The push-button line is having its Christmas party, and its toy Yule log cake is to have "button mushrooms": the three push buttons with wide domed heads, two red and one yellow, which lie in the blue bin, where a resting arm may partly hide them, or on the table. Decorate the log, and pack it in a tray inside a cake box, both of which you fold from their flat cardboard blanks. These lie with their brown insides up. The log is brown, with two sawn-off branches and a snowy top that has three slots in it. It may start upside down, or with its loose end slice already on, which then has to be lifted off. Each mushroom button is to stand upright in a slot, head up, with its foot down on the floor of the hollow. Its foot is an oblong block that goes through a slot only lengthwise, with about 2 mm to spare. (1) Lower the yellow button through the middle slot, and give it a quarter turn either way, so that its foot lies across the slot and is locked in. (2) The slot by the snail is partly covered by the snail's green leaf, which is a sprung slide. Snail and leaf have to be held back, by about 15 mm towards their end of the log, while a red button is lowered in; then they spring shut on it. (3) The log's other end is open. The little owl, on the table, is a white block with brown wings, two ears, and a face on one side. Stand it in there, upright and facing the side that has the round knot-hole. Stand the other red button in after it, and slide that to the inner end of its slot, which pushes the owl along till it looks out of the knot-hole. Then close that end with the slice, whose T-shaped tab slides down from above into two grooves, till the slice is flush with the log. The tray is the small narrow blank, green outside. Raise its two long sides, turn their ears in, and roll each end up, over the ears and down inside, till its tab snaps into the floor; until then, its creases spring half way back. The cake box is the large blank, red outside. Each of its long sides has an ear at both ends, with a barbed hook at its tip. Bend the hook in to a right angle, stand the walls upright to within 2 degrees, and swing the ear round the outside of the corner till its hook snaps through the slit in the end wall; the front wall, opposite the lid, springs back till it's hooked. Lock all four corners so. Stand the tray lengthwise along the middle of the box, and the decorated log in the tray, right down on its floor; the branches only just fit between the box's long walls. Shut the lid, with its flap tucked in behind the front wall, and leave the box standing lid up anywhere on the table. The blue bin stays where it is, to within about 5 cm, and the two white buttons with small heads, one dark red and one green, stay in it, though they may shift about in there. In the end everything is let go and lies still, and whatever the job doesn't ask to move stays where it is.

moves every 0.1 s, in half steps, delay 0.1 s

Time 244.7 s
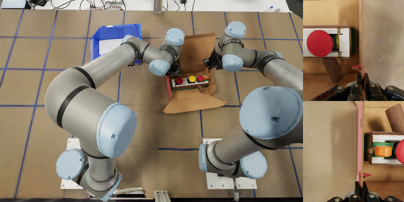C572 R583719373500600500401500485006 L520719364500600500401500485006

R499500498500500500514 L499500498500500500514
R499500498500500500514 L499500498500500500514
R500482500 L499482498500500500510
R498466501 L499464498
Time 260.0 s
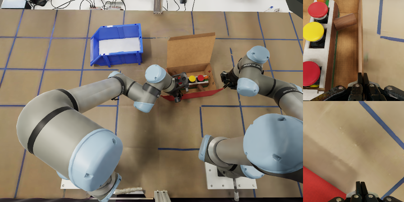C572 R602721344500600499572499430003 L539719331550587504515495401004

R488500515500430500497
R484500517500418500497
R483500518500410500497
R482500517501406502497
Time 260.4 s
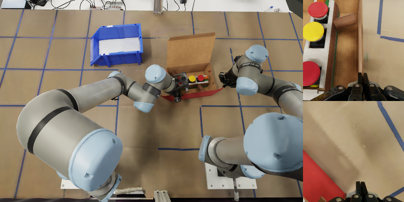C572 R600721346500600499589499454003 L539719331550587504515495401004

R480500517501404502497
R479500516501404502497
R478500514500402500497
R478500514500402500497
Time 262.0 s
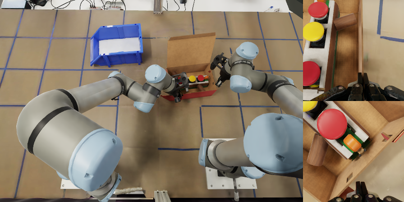C572 R592721349500600499561501580003 L539718331550587504515495401004

R499500503500492500514
R499498503500496500509
R499498503500498500509
R499498503500498500509
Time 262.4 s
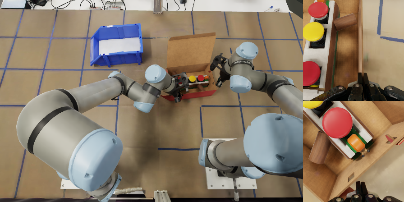C572 R592721349500600499558501582015 L539718331550587504515495401004

R501490502
R501482502
R500462500500506500500
R499442498500510500500
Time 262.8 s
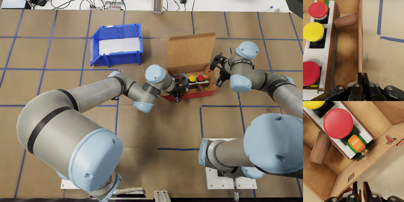C572 R592720349500600499557501582012 L539718331550587504515495401004

R497446495500538500507
R495456491502562499507
R493468488502586499514
R493478486502600499513
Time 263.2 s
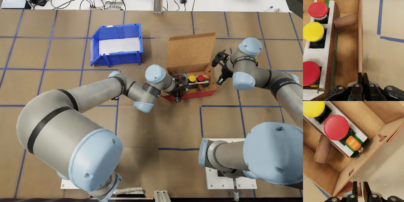C572 R591714348500600499570501571018 L539718331550587504515495401004

R492484484502608499514
R491488482502612499513
R491490482500612500513
R492490481500612500513
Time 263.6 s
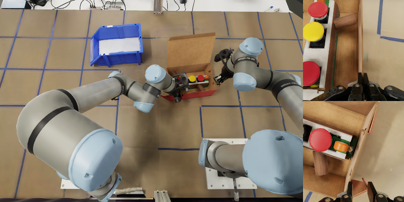C572 R590712347500600500594500534031 L539718331550587504515495401004

R492492481500606500512
R493492483500598500511
R493494486502584499508
R493494488502572499507
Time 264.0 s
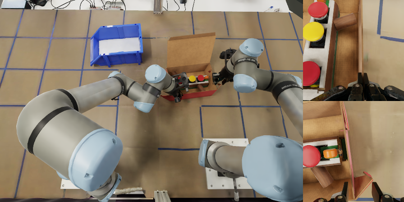C572 R589711345500600500600500492043 L539718331550587504515495401004

R494496489502554499500
R498498492500540500500
R499498494500526500500
R500500496500516500500
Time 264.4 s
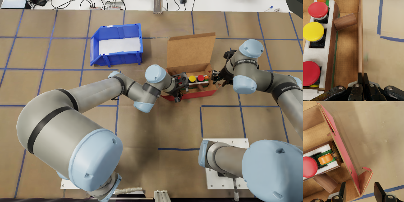C572 R589711344500600500596500471046 L539718331550587504515495401004

R501500497500510500500
hold
hold
hold
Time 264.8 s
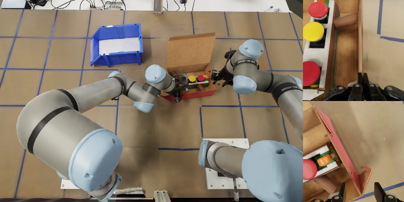C572 R588711344500600500595500467046 L539718331550587504515495401004

hold
hold
hold
hold
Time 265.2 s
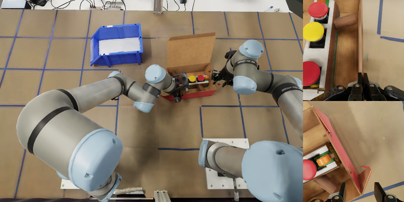C572 R589711344500600500594500467046 L539718331550587504515495401004

hold
R500510500
R499522498
R499540498
R499556498
R499556498
R499550498500498500500
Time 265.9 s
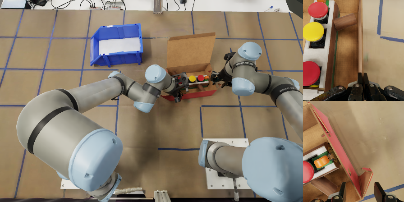C572 R589715344500600500594500467046 L539718331550587504515495401004

R499534498
R499522498
R499512498
R499506498
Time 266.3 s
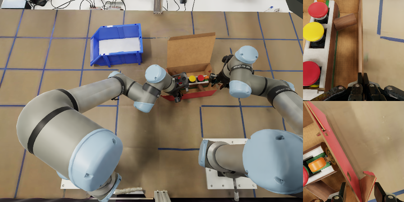C572 R589719344500600501594500467046 L539718331550587504515495401004

R499504498
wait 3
R496502502498492501500
R493500504498484501500
R491500505500480500500
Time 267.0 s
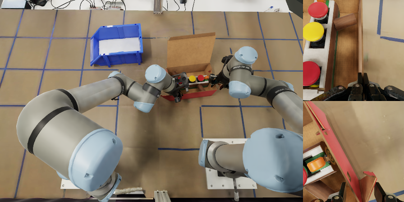C572 R588720343500600500595500469046 L539718331550587504515495401004

R490498507500478500500
R489498506500478500500
R489498506500478500500
R489498506500480500500
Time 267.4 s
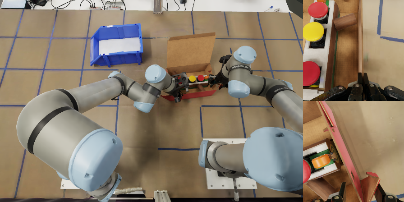C572 R587720344500600500597500478046 L539718331550587504515495401004

R491498505500482500500
R491498505500484500500
R491498505500484500500
R493498504500488500500
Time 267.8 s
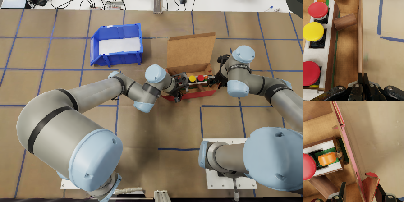C572 R586720344500600500599500485046 L539718331550587504515495401004

R492498502500488500500
R494498501500488500500
R492498502500486500500
R492498502500486500500
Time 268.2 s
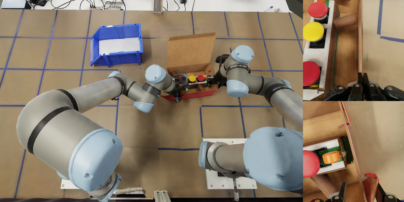C572 R585720344500600499600500490046 L539718331550587504515495401004

R492498502500486500500
R492498502502486499500
R492498502502486499500
R494498501502490499500
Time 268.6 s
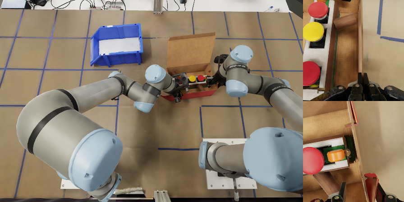C572 R584720344500600500600500496046 L539718331550587504515495401004

R496498502500492500500
hold
hold
hold
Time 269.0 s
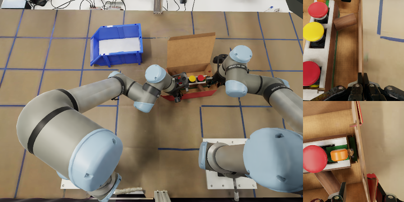C572 R584720344500600500600500499046 L539718331550587504515495401004

hold
R501498502500496500500
R504498500500494500500
R506498499502492499500
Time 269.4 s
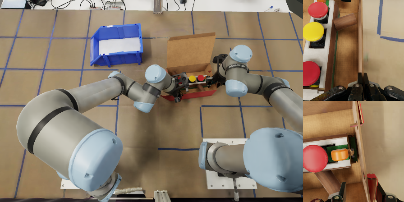C572 R584720344500600499600500500046 L539718331550587504515495401004

R508498498502490499500
R508496498502490499500
R508498498500490500500
R508498498500490500490
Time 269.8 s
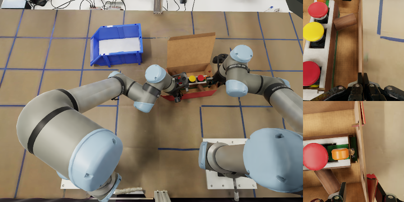C572 R584719344500600500600500505046 L539718331550587504515495401004

R510498497500490500490
R510498497500490500490
R510498497500488500490
R510498497500488500500
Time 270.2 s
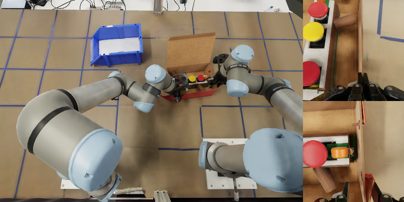C572 R585719344500600500600500510036 L539718331550587504515495401004

R510498497500490500500
R507498496500492500500
R505500497
R504500498500498500464
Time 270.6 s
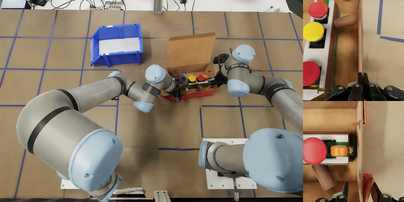C572 R586719344500600500599500514036 L539718331550587504515495401004

R501500497500500500464
R501500497500500500464
hold
R501502497500500500480
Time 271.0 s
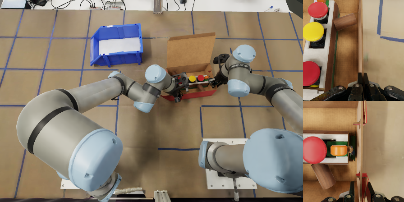C572 R587719344500600500599500515006 L539718331550587504515495401004

R499502498500500500494
R499502498500500500494
R497500499500500500494
R498500501
R500500500
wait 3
R497500499
R497500499
R498500501
R500500500 L500498500500500500514
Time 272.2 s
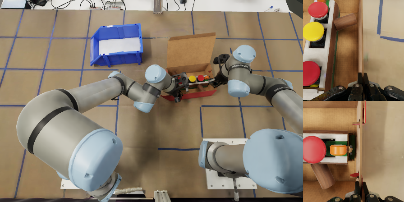C572 R587719344500600500599500515006 L539718331550587504515495401004

R498500501 L500498500500500500512
R498500501 L500498500500500500512
R498500501 L500498500500500500512
R498500501 L491486500500500500507
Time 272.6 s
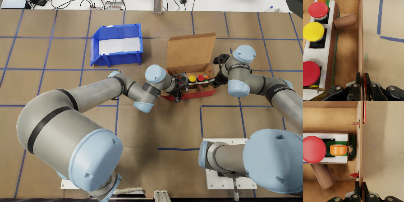C572 R587719344500600500599500515006 L539718331550587504515495401017

L484472499
L462444497505508502500
L444422496508516502500
L444432496520542508500
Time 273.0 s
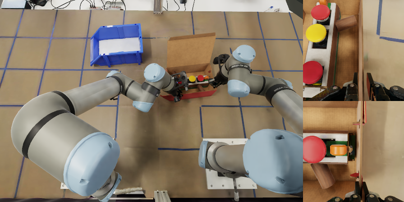C572 R586719344500600500599500515006 L536714331550587504514496401016

L451448497531562511500
L461470496538582516500
L470484498545592517500
L472492499546598519500
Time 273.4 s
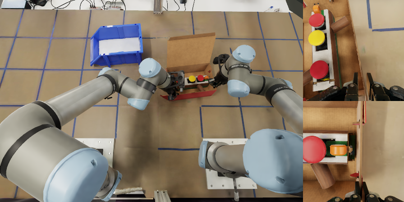C572 R586719344500600500599500515006 L531708330547589502487509401016

L475498500549602519500
L475500500548604518500
L475500500546604519500
L475500500543606518500
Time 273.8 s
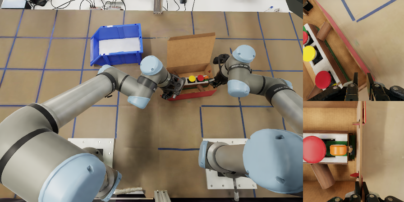C572 R586719344500600500599500515006 L528708330541591502447525419016

L475500500541608517500
L475500500539608518500
L475500500537610519500
L477500499536610517500
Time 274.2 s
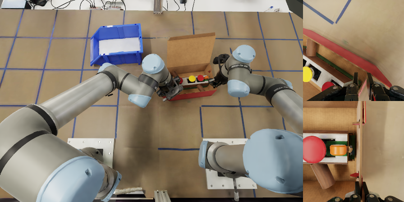C572 R586719344500600500599500515006 L525708330534594501416531455016

L477500499536610517500
L477502499534610518500
L476502501532610517500
L476502501529610516500
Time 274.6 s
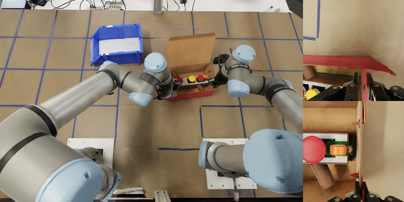C572 R586719344500600500599500515006 L522708330528596501404528501016

L475500500527612517500
L475500500525612516500
L475500500523614517500
L475500500521614518500
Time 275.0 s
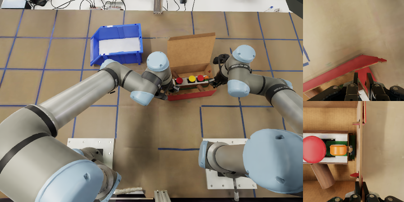C572 R586719344500600500599500515006 L519708330522598500414519547016

L475500500520614517500
L477502499518614517500
L477502499516614517500
L477502499513614516500
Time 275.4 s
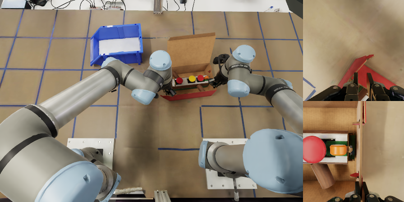C572 R586719344500600500599500515006 L516707330515599500445508583016

L475502500510614515500
L475502500508614516500
L475502500506614515500
L478504501506608515500
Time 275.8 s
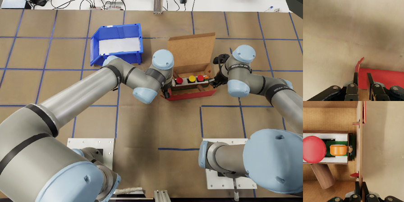C572 R586719344500600500599500515006 L513707330508600499488502599016

L479504500505600513500
L482504500504586512500
L484502499504574512500
L488502499502556508500
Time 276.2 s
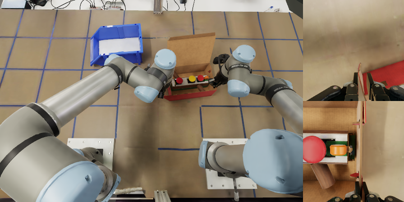C572 R586719344500600500599500515006 L511707331503600499528500596016

L491502500501542506500
L495502498500526504500
L496502500501516502500
L497502499501508502500
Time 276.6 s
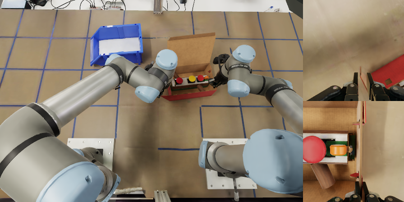C572 R586719344500600500599500515006 L510707330500600500543500590016

hold
hold
hold
hold
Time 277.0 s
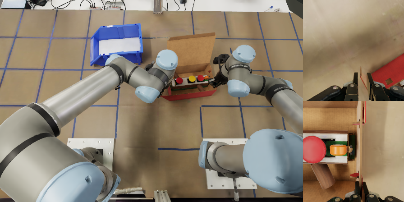C572 R586719344500600500599500515006 L510707330500600500545500589016

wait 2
L500508500
L501514502
L500532504497500499500
L498548505496502500500
L498558505
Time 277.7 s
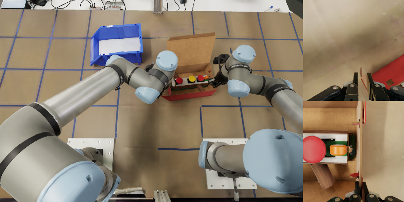C572 R586719344500600500599500515006 L510710331500600500545500589016

L498564505
L497558504
L499552503
L498540501
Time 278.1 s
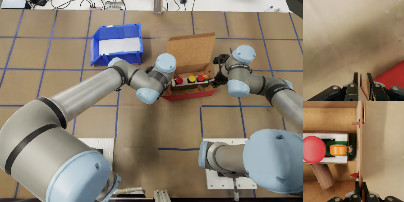C572 R586719344500600500599500515006 L509717331500600499546501589016

L500530500
L500520500
L500512500
L500508500499500498484
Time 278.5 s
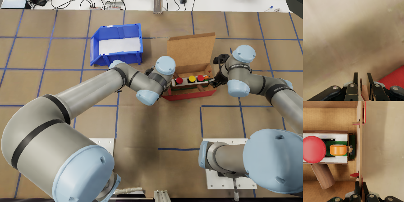C572 R586719344500600500599500515006 L509720331500600499546501589016

L500504500499500498484
L500502500499500498484
hold
L500500500500500500492
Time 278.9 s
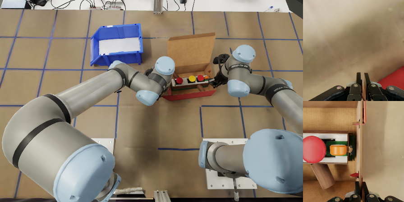C572 R586719344500600500599500515006 L509721331500600498546501589004

hold
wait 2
L501500502500506500497
L500500504500514500497
L503500510500534500497
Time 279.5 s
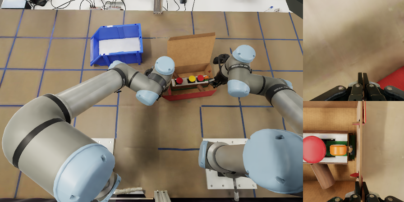C572 R586719344500600500599500515006 L509721331501600498547501588003

L505500513500552500497
L508500519500568500497
L509500520500580500497
L511500521500588500497
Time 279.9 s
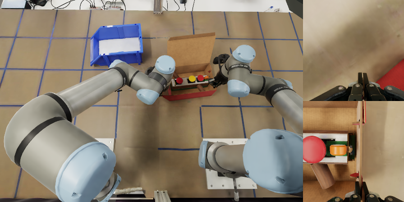C572 R586719344500600500599500515006 L510721333500600498565501576003

L511500521499592498497
L513500520499594498497
L515500519501596497497
L517500518501596497497
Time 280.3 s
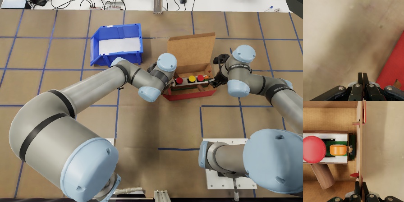C572 R586719344500600500599500515006 L512721335500600498589501546003

L516500517501596497497
L517500516502596499497
L518500513502596499497
L518500513500596500497
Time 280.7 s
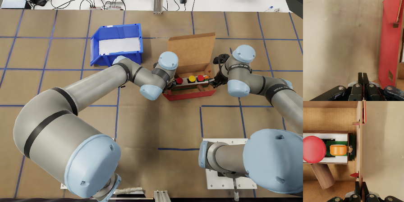C572 R586719344500600500599500515006 L514721337501600498600499507003

L519500510500596500497
L518500509500594500497
L517500507499590498497
L514500506499578498497
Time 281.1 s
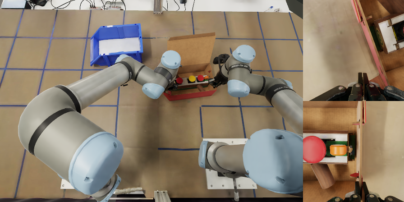C572 R586719344500600500599500515006 L516721338500600498595499468003

L514500504499568498497
L510500502500550500497
L507500501500538500497
L503500501500524500497
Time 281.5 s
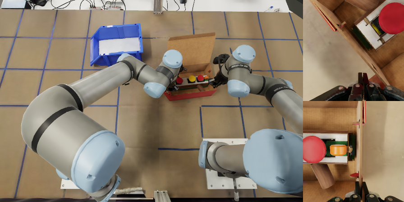C572 R586719344500600500599500515006 L517721339500600498583499444003

L503500501500514500497
L501500502500508500514
L501500502500504500509
L501500502500502500509
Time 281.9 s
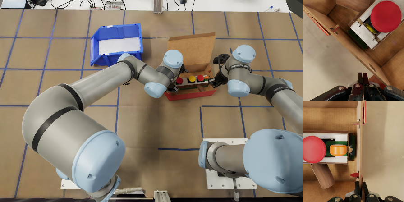C572 R586719344500600500599500515006 L518721339500600498580499440003

L500500500500500500509
L500490500
L500480500
L500460500500496500500
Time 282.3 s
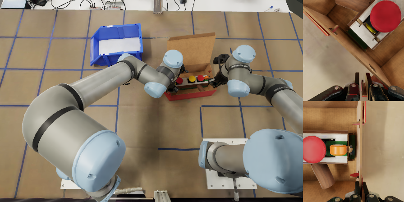C572 R586719344500600500599500515006 L518721338500600498579499439012

L503440501502492499500
L505444497502464499507
L508454494503438501507
L510466490503416501513
